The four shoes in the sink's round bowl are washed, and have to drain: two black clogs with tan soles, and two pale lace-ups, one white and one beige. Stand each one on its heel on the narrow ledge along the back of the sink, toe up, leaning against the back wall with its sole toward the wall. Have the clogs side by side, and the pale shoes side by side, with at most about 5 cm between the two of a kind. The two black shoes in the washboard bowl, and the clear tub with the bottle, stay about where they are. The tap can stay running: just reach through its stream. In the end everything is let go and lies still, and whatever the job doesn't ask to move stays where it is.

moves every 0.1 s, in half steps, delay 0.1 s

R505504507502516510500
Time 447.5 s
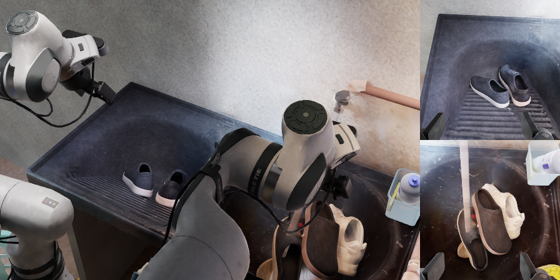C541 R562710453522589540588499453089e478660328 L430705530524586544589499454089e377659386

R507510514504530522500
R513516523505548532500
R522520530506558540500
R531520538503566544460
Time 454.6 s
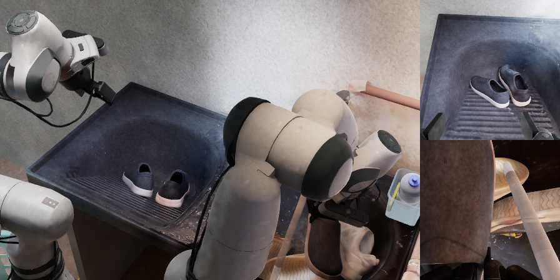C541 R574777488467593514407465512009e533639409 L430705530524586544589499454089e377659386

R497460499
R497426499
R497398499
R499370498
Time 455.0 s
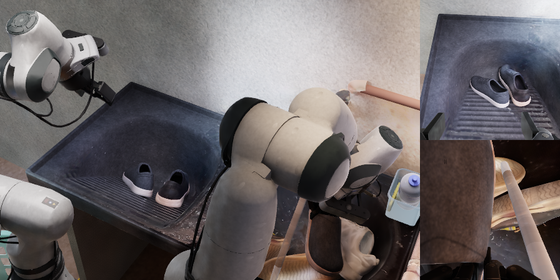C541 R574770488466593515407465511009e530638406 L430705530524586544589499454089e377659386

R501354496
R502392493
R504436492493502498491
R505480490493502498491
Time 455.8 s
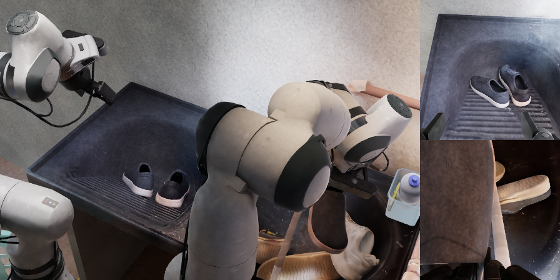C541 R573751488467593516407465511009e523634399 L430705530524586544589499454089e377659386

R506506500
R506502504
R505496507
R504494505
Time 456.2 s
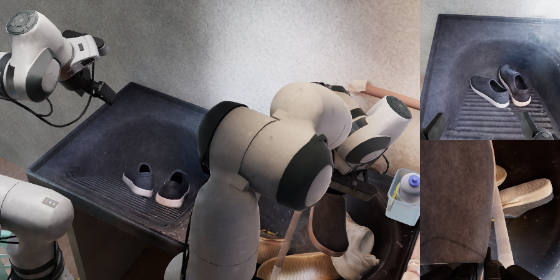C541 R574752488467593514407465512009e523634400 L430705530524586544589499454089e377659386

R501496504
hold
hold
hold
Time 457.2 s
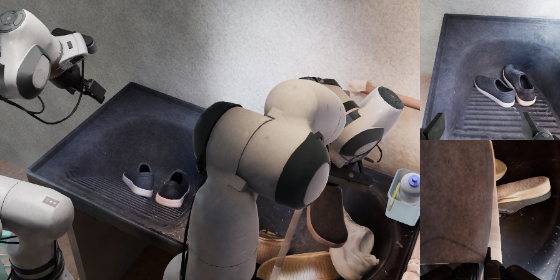C541 R569747495471594516404471497009e520633398 L419704533525586544589498454089e377659386

R402430557541452466491 L349462534494504507500
R402438553540452464491 L361466534494504507500
R408446551537452463491 L372470534492504507500
R410454552537452461491 L390476532492504507500
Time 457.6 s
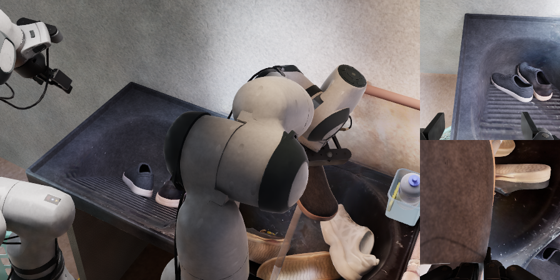C541 R554737506481595526405490469009e511632392 L399699537525586544588498453089e377657388

R416458554534452460491 L401478528492504507500
R416462556534452458491 L431484521492504507500
R421464557531452457491 L455490512494504507500
R423466558528452454491 L474494505494502507500
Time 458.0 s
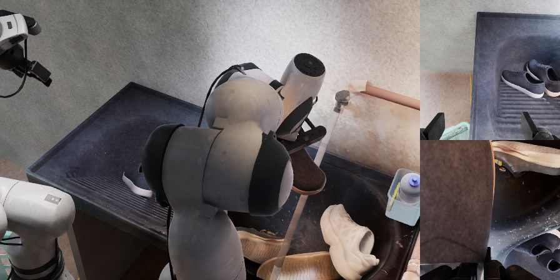C541 R540730516490592537416512447009e505631388 L389697541525587543588498453089e377654391

R429470556524452451491 L484496502496502506500
R430472560524452449491 L487494498496502506500
R431474562523452447491 L487494498496502506500
R432478563521454446491 L489494500
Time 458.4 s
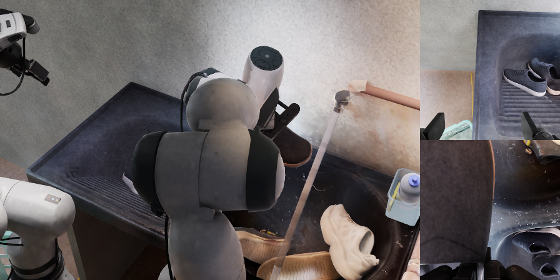C541 R528725527501589545436536432009e502631388 L388697541524588542588499452089e377653393

R431482568519454446491 L492496501
R431486574517456447491
R433488580515458448491
R434488586513458448491
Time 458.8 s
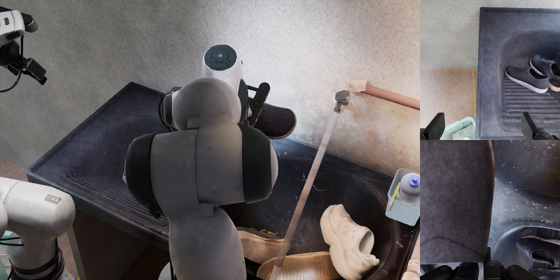C541 R516723535515584553467554423009e500632391 L386696541522589541588500452089e377652393

R429488592514458450491
R427488597512458451491
R421490599510458452491
R419496598504460452491
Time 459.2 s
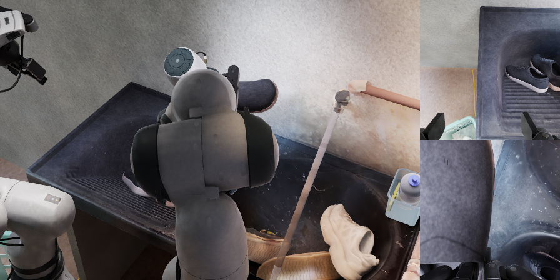C541 R506721547527575561501563422009e503633400 L386696541522589541588500452089e377652394

R413498600502460452491
R410504603499462451491
R401512602497462450491
R397522602492464450491
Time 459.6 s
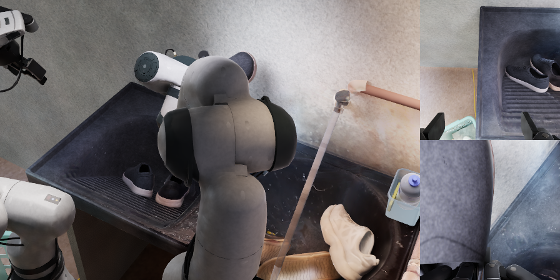C541 R497719559538565566531559425009e511637413 L386696541522589541588500452089e377652394

R394530601490464448491
R397538602486464445491
R399544603485464442491
R403554606482466440491
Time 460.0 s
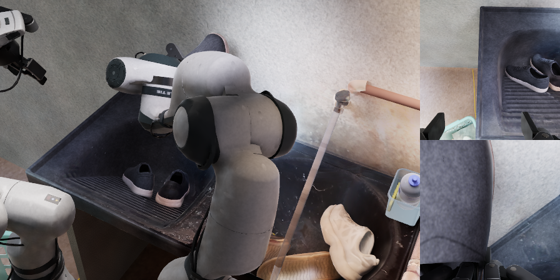C541 R485722572546555570555544429009e513647430 L386696541522589541588500452089e377652394

R403560606482466439491
R406576609480470439491
R408586610480472439491
R422598601481476447491
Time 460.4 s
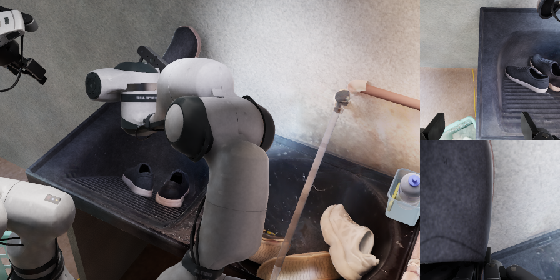C541 R475731586553544573573520435009e506661445 L386696541522588541588500452089e377652394

R436606592482480456491
R455598574485486469491
R469584560489488481491
R475550543491490488491
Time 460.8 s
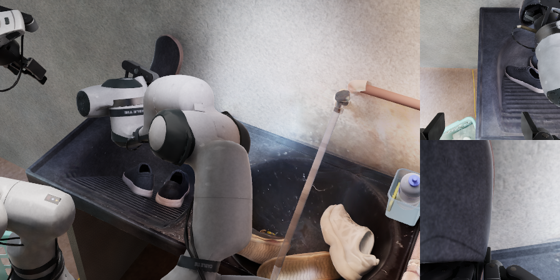C541 R470747596556539573578503438009e498676455 L386696541523588541588500452089e377652394

R476520528493490492491
R475498518496490495491
R470490511496490495491
R469490507496490495491
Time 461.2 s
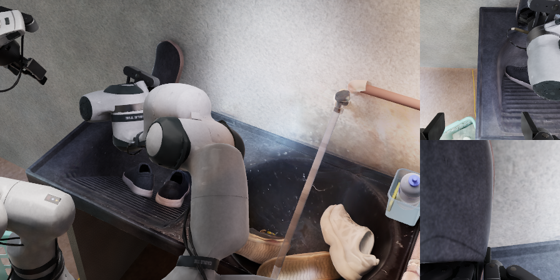C541 R471750599557538572578502437009e496683458 L387696541523589541588500452089e377652394

R470494505494490496491
R474498503495490498491
R482502502496494499491
R492504503
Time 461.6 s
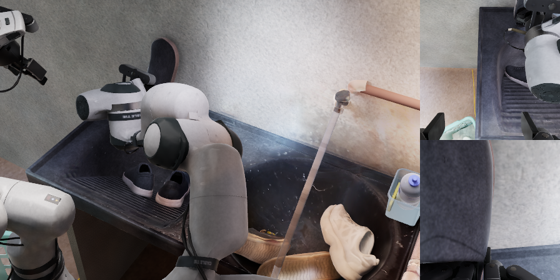C541 R467749599555538574580499440009e495683458 L387696541523589541588500452089e377652393

R499506503
R500504500
R502504499
hold
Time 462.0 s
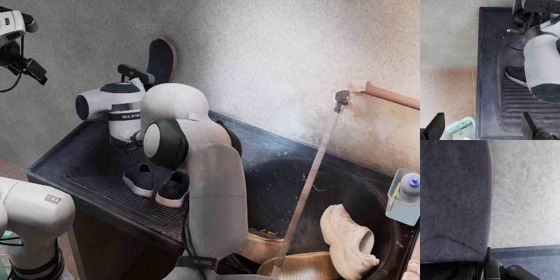C541 R467749600555539574581498441009e495683458 L387696541523589541588500452089e377652393

hold
hold
R501502497
R501502497
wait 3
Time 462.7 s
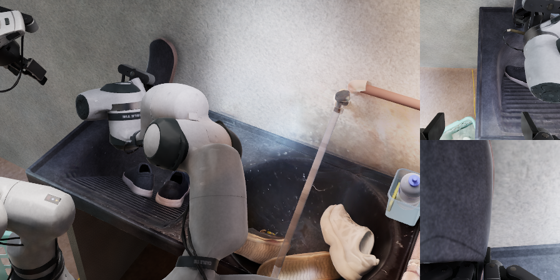C541 R467749600555539574581499441009e495683458 L387696541523588541588500452089e377652393

hold
R502506499502498499491
R502512499
R504520499
R501526497
R499524496
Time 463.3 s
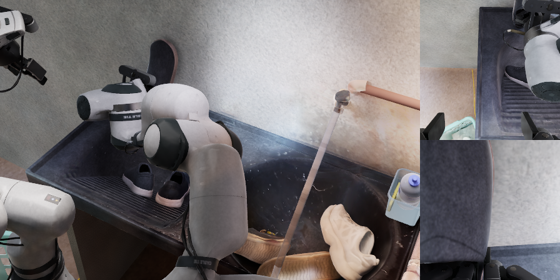C541 R468751600555540574581498441009e495683458 L387696541523588541588500452089e377652393

R497524497
R497528497
R497530497
R497530497
R497530497
R497530497504500499514
R497532497504500499510
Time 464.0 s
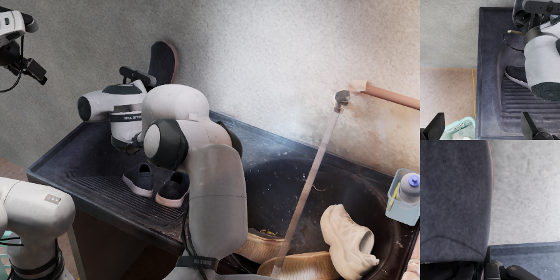C541 R468751600555540574581498441009e495684458 L387696541523588541588500452089e377652393

R497532497504500499520
R495526498504498499511
R496520499504498501508
R496514501
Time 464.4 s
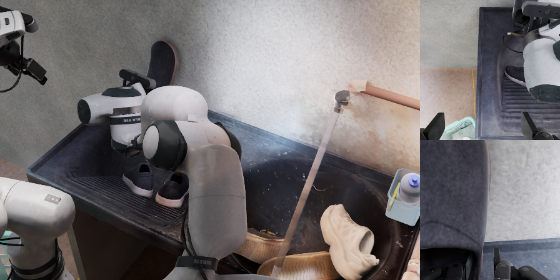C541 R468754599555539574581499441029e494685458 L387696541523588541588500452089e377652393

R498510501
R498510501
R498508501
R498508501
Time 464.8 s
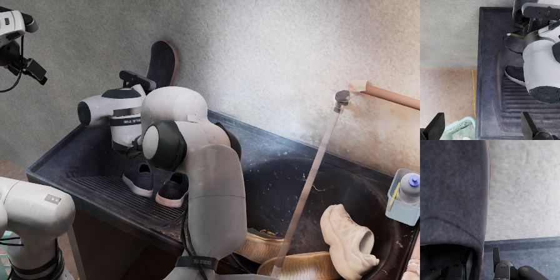C541 R468754599555539574580499441029e494685458 L387696541523588541588500452089e377652393

R498508501
R498508501
R498504501501498497510
R498502501501498497510
R498502501502498499508
R499496503
R499496503
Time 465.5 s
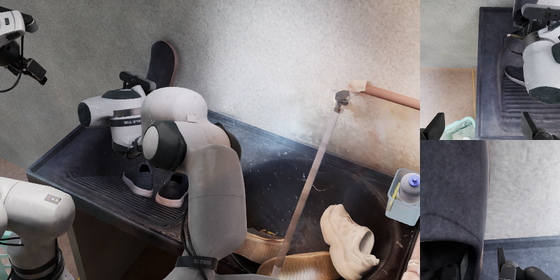C541 R468755599555539574581499441039e494685458 L387696541523588541588500452089e377652393

R499496503
R499496503
R499496503
R499496503
R499496503
R501496502
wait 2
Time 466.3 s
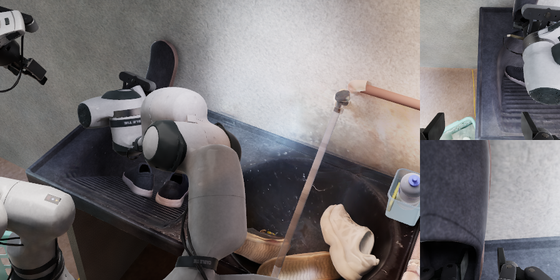C541 R467755599555538575581499441039e494685458 L387696541523588541588500452089e377652393

R490488484
R478480468
R460468444
R448458421
R463452388493502505500
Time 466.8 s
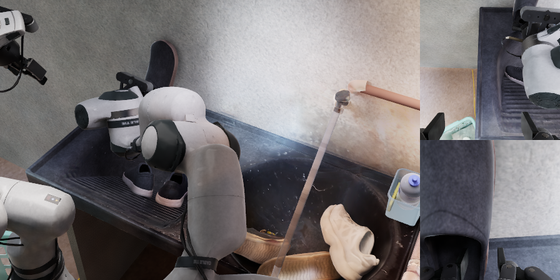C541 R462753597553537576582501443039e494682457 L387696541523588541588500452089e377652393

R485452361484506510500
R541466338472510523540
R590478327462512531540
R626492320458512537540
